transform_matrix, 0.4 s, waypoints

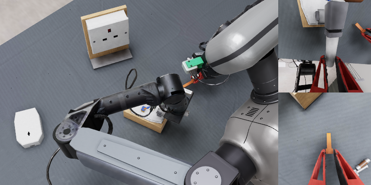R 320 -135 52, 15 36 -92, 93 -37 1, 15. L 236 27 136, -2 -32 -95, 33 -90 30, 19. Camera -28 461 1132, 36 -33 -87, -68 -73 0
right matrix: 0.340 0.928 0.151 0.320 0.856 -0.372 0.359 -0.135 0.389 0.007 -0.921 0.052; gripper: 0.015
left matrix: 0.943 0.331 -0.017 0.236 0.309 -0.896 -0.319 0.027 -0.121 0.295 -0.948 0.136; gripper: 0.019

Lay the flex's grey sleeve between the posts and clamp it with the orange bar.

right matrix: -0.026 0.989 -0.144 0.314 0.858 0.095 0.505 -0.084 0.514 -0.110 -0.851 0.107; gripper: 0.000
left matrix: 0.943 0.332 -0.018 0.236 0.309 -0.896 -0.318 0.027 -0.121 0.295 -0.948 0.136; gripper: 0.000
